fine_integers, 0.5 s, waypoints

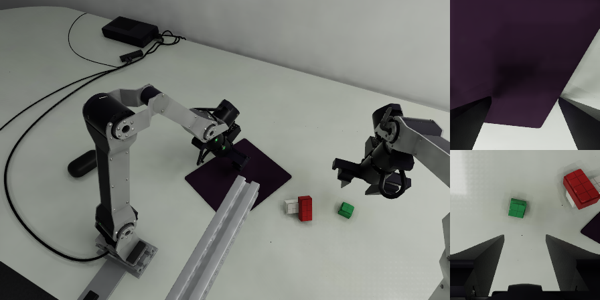R 368 -165 108, 11 8 -99, -16 98 7, 58. L 375 185 16, 39 -17 -90, 27 96 -6, 88. Camera -106 -38 718, 56 28 -78, 45 -89 0
36758,-16464,10835,-2394,30167,1139,5824,37476,18467,1581,3477,26898,-1635,8780

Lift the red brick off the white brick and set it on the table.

31743,-11025,9679,-7135,25406,1831,5944,37476,18467,1581,3477,26898,-1635,8780
